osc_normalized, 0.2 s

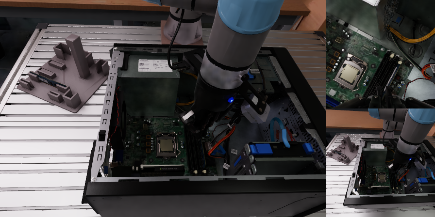R 480 -11 70, 4 -2 -100, -43 90 -4, 11. Camera 742 -130 493, -61 6 -79, 4 100 5

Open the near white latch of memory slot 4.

[-0.064, 0.012, -0.007, 0.007, 0.009, -0.213, 0.74]
